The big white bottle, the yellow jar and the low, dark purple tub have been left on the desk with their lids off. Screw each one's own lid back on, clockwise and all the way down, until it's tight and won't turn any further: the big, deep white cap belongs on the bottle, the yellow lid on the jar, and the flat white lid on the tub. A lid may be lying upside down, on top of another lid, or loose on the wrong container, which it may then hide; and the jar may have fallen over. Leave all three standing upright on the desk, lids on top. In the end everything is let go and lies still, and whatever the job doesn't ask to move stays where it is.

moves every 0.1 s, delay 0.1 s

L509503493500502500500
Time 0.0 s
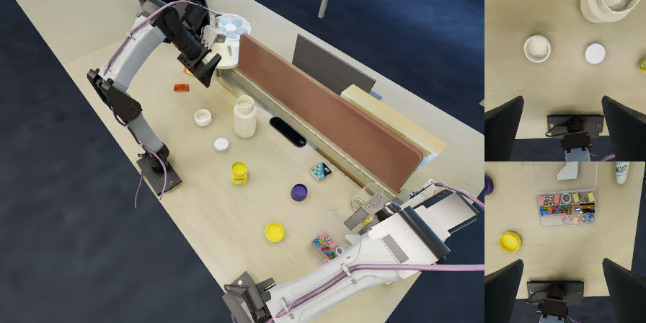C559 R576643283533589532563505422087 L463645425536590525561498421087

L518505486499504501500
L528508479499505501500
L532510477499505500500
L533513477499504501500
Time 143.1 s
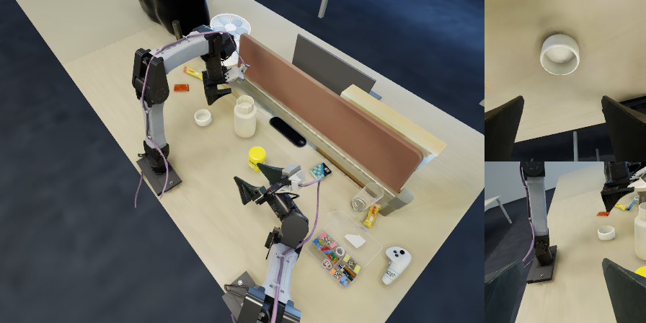C559 R506646333440474575571526566087 L465682441503600500518500402087

L470522498497495503500
L476514499498496502500
L483513500499498501500
L488512501
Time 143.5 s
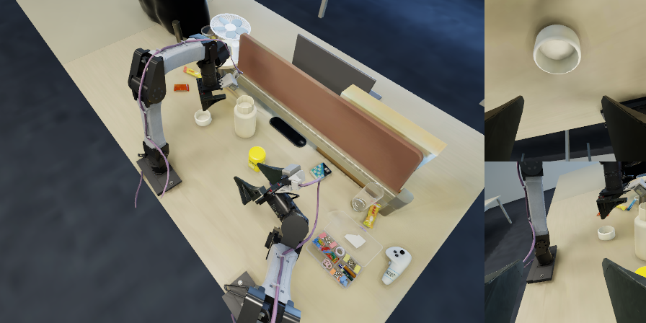C559 R506646333440474575571526566087 L458690440500600496524497403087

L488513500500500500500
L488510499500499501500
L490507500
L492502501
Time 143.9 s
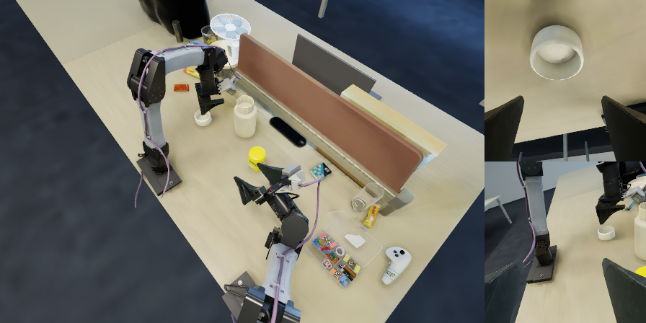C559 R506646333440474575571526566087 L455696440498600495525496403087

L494501501
L495501502
L495503502
L496504501
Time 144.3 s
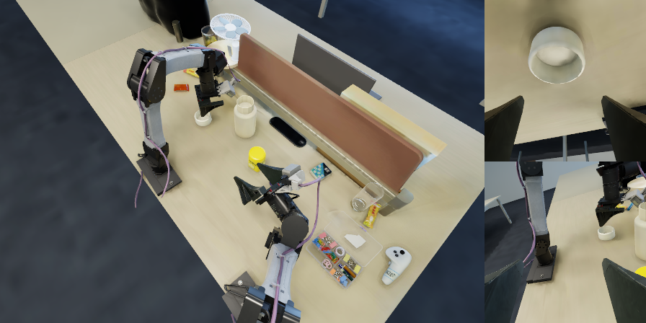C559 R506646333440474575571526566087 L455699440498600495525496403087

L496504501
L496502501
L496499501
L496498501
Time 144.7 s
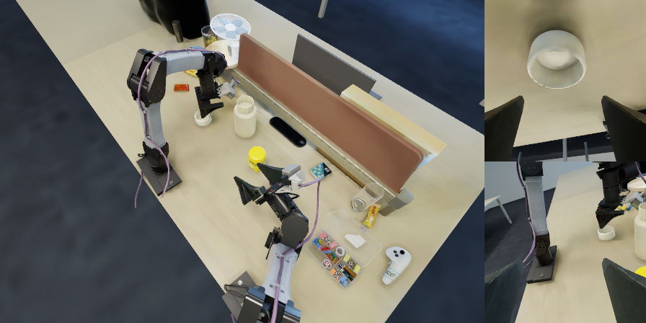C559 R506646333440474575571526566087 L454701440498600496525496403087

L496497502
L496497502
L496497502
L496497502
L496497502
L496497502
L496497502
L497497501
L499497500
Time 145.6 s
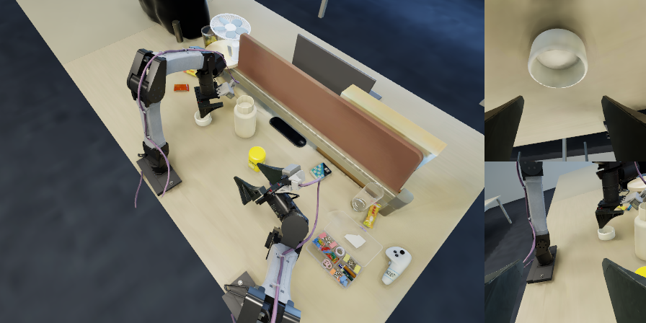C559 R506646333440474575571526566087 L454701440498600496525496403087

L500497500
L500498500
L500498500
L500498500
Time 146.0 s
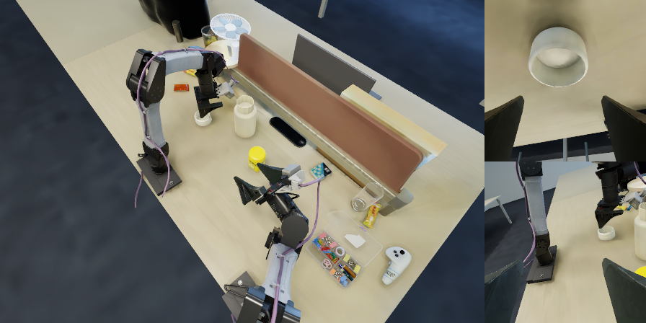C559 R506646333440474575571526566087 L453701440498600496525497403087

hold
hold
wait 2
L500510503
L499520505
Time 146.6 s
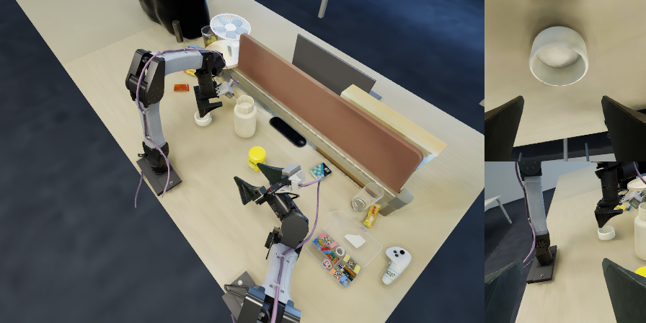C559 R506646333440474575571526566087 L453700440499600497525497403087

L498526503
L497528499497500502500
L498527498497501502500
L498525497496500502500
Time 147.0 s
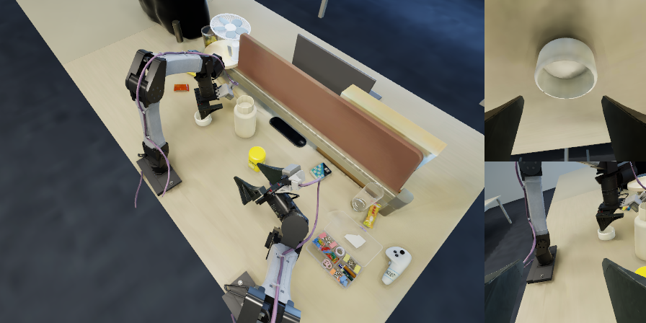C559 R506646333440474575571526566087 L454706442501600500525500403087

L498522497496500503500
L498520497496500503500
L499519497497500502500
L499518497497500502500
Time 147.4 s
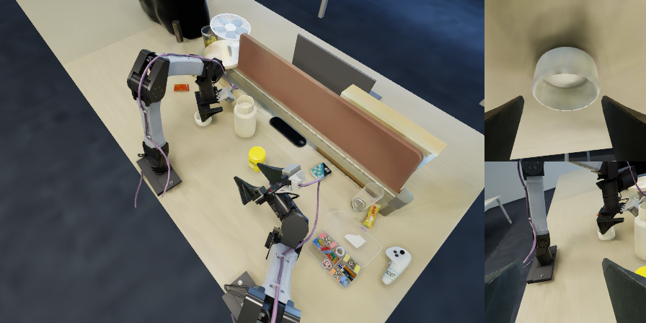C559 R506646333440474575571526566087 L453710442501600500525499403087

L499518497497500502500
L498518497496500503500
L498516496496500503500
L498513497496500502500
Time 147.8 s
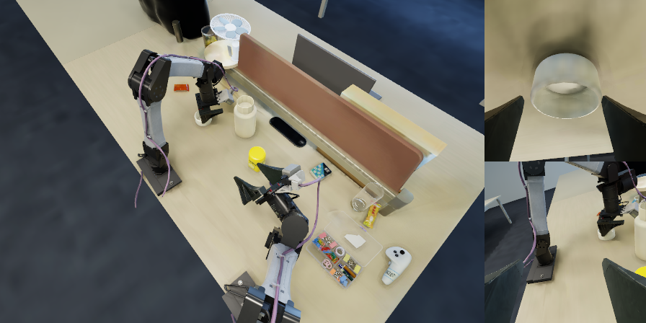C559 R506646333440474575571526566087 L453712442501600500525499403087

L499511497497500502500
L499510497497500502500
L499510497497500502500
L499510497497500502500
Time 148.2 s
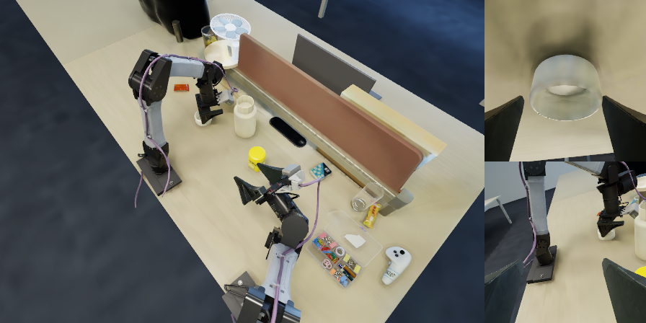C559 R506646333440474575571526566087 L453713442501600499525499403087

L499510497497500502500
L499510497497500502500
L499510497497500502500
L499508497497500502500
L500505498
hold
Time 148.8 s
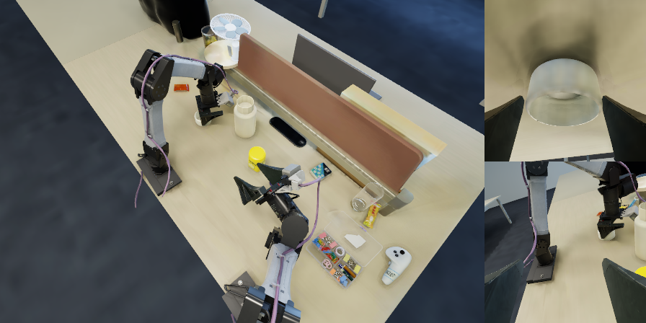C559 R506646333440474575571526566087 L453715442499600497525497403087

hold
hold
L501500500500500500460
L501500500500500500460
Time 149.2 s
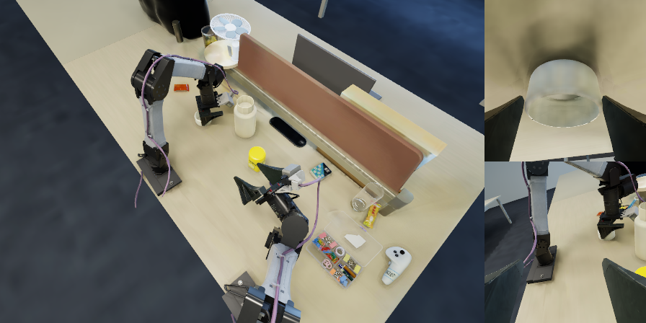C559 R506646333440474575571526566087 L453716442499600497525497403080

L501500500500500500460
L500500500500500500460
L500500500500500500460
R498501499502501497500 L500494500
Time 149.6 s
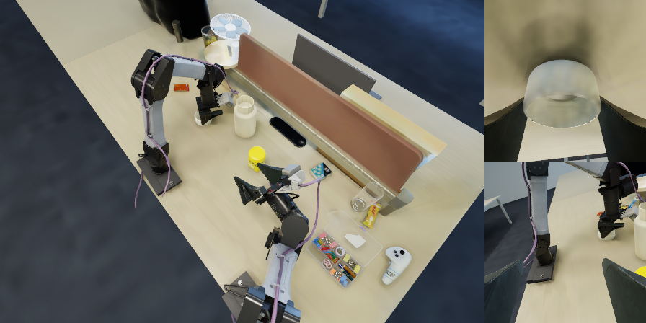C559 R506646333440474575571526566087 L453716442499600497525497403073

R495502498504501495500 L501489500
R489504495508502489500 L501478501
R484508492510503485500 L504468504
R483511489511504483500 L513458504502498493490
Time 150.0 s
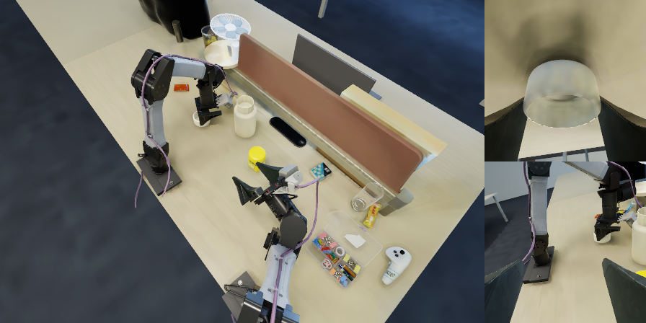C559 R504645333439474575572519566087 L451714439496600493525494403073

R484514489512505482500 L520451500501497488490
R490513493510505485500 L520457500501496487490
R491511497507505488500 L527459494499495483490
R491510500504504491500 L530461485495494481490
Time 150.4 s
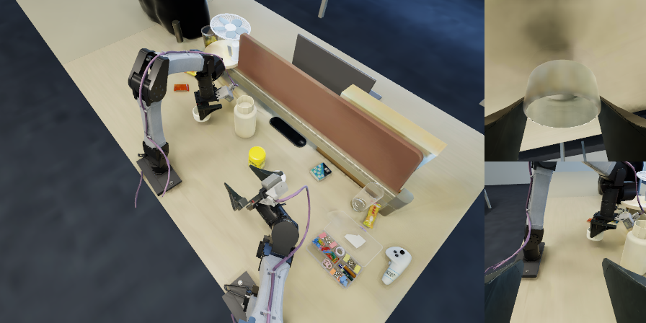C559 R499645329437475573576500565087 L453704438500599490526490404073

R491509500503504493500 L530463483494493481490
R493507503502503495500 L534462481494493480490
R495507506501502497500 L536461477493493480490
R495507507 L536461475493494480490
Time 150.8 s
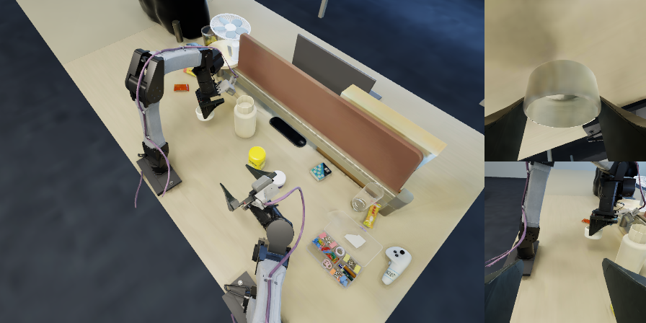C559 R496645329437476574577492563087 L459698432514597481530478407073

R496506507 L537461471493495481490
R496505507 L537462468492496482490
R497504507 L537462464491496482490
R498503506 L529468473494496485490
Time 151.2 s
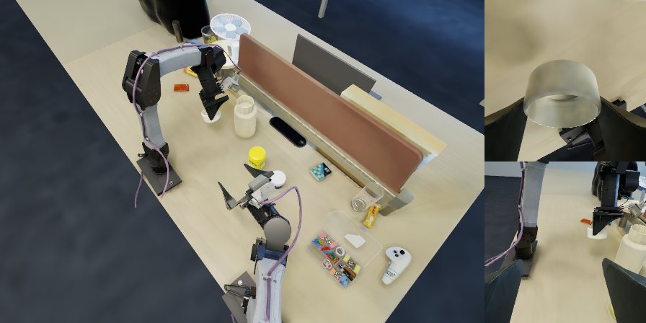C559 R494646331438477574578492563087 L468692423526593473529466411073

R498502505 L526468471493497486490
R498501504 L524469465492497488490
R498502503 L526468458491498487490
R498502503 L520473466492498489490
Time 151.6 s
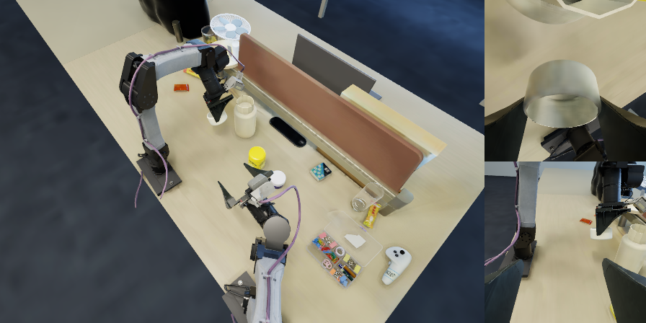C559 R494646331438477575578492562087 L475686415535588468527457414073

R498502503 L516475463491498490490
R498502503 L515477459489498491490
R498502503 L517474452488499490490
R498502503 L514476463491499490490
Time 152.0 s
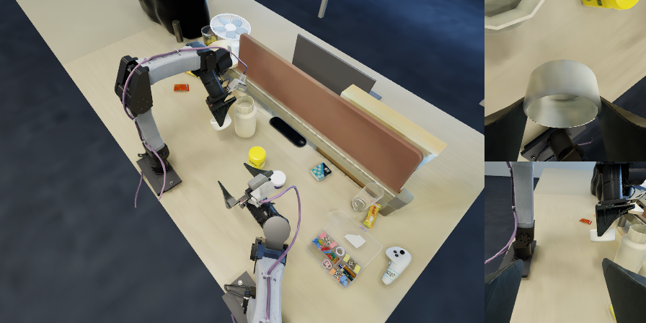C559 R494646331438477575578492562087 L479682404541583461524449417073

R499502502 L511475463490498490490
L510475459488498490490
L510472452487499490490
L508474461489499491490
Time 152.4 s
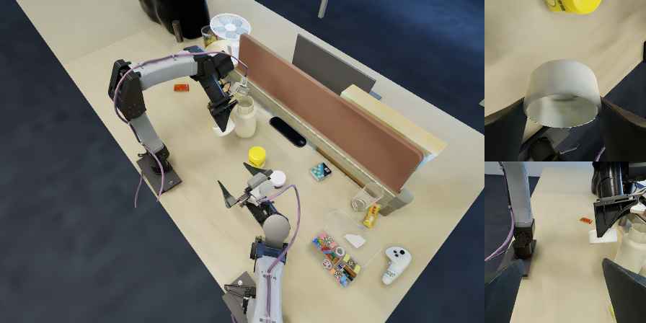C559 R494647332438477575578492562087 L483678393547576455520442421073

L506473461487500491490
L505472459486500491490
L505470452485501490490
L503473462487500492490
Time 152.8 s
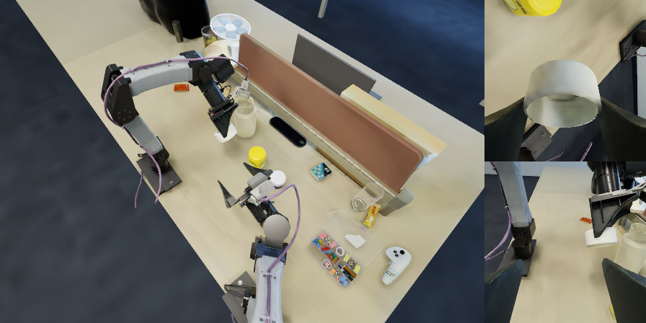C559 R494647332438477575578492562087 L486673382552568449515434427073

L501471461485501492490
L501471459484501492490
L500468452483503492490
L498470462485502494490
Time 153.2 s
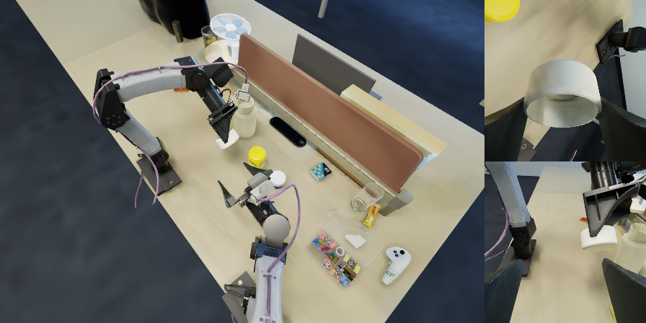C559 R494647332438477575578492562087 L488668372556559442508426433073

L496470462484503495490
L495470460484503495490
L493467455483505494490
L491470464485504497490
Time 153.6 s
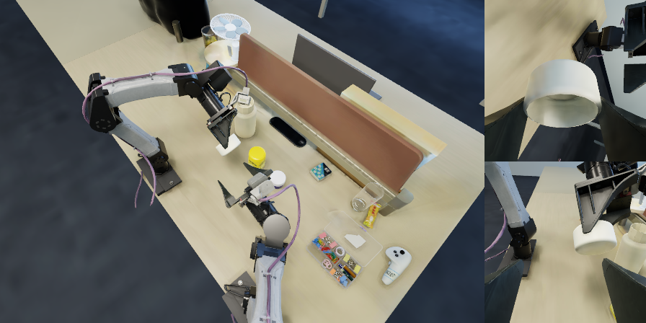C559 R494647332438477575578492562087 L489663362559549436502420440073

L489473469486503499490
L490477472487503499490
L489478473488503498490
L488479476489503498490
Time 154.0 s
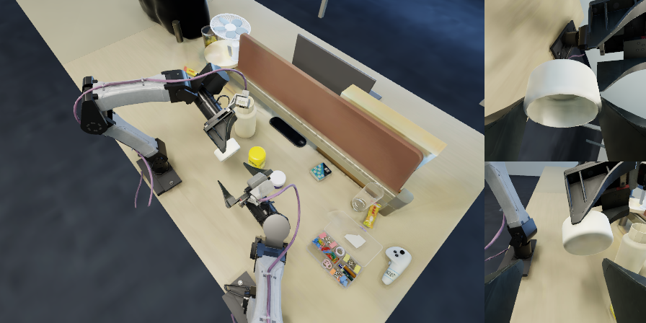C559 R494647332438478575578492562087 L489656353559539430496414449073

L488482479490503499490
L490486484492503501490
L490488486493503501490
L491488488494503499490
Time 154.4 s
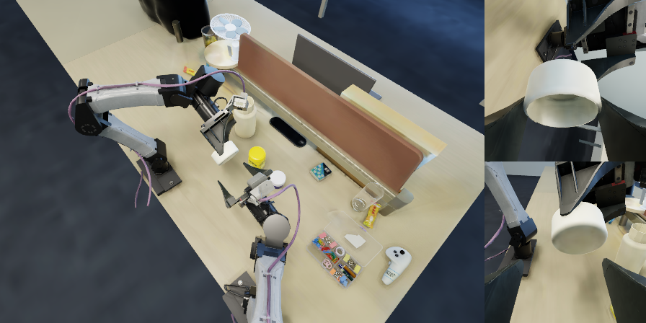C559 R494647332437478575578492563087 L488652347560532426493411455073

L490487487495503498490
L489486487495503498490
L489487486495503498490
L490489488495503498490
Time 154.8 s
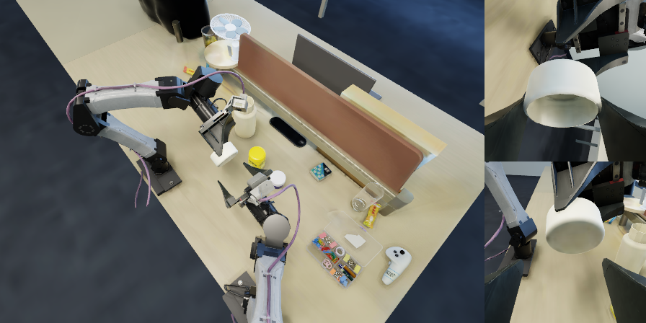C559 R494647332437478575578492563087 L488650345560529425492410458073

L491491491496503499490
L492493494497502500490
L492493494498502499490
L492493494498503499490
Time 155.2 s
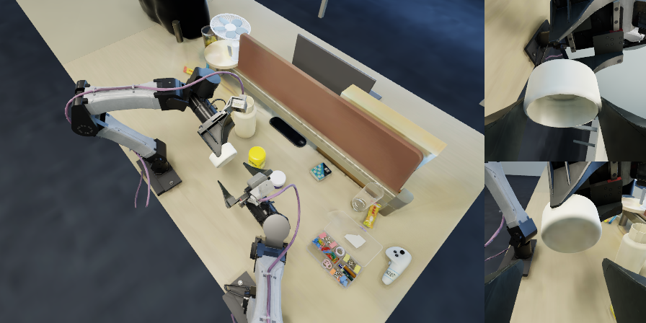C559 R494647332437478575578492563087 L487650344560527425492409460073

L492494494498503499490
L492494495498503499490
L492494495498503499490
L492494495498503498490
L492494495498503498490
L492494495498503499490
L493493495499503498490
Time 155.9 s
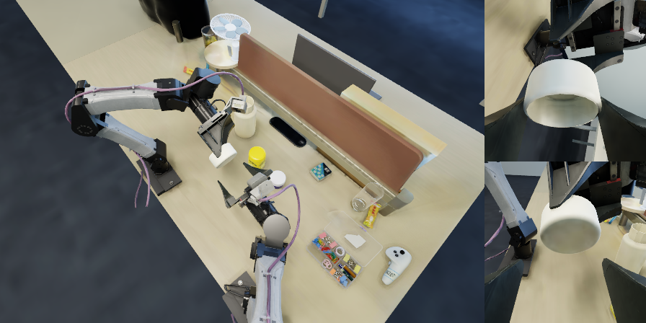C559 R494647332437478575578492563087 L487650343559528424492409460073

L493492495499503498490
L493492495499502498490
L493492495499502498490
L493492495499503498490
L493492495499502498490
L493492495499502498490
L493492495499502498490
L493492495499502498490
L493492495499502498490
L494494496
L496496498
